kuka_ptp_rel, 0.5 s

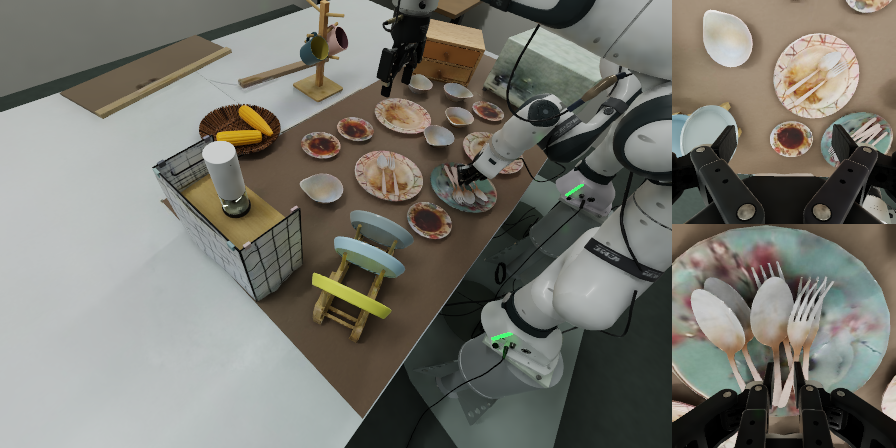R joints 39 26 23 -102 -29 117 -58, 345 132 46, 21 -21 -96, 70 71 0, 21. L joints -3 8 -4 -80 1 83 -6, 574 353 340, -8 2 -100, 1 -100 -2, 88. Camera 263 988 723, 31 -50 -81, -74 -66 11

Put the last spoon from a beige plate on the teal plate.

R: PTP_REL {A1 -2.59, A2 -2.30, A3 -0.93, A4 4.78, A5 9.57, A6 -10.66, A7 4.92}
R: GRIP(29.8)
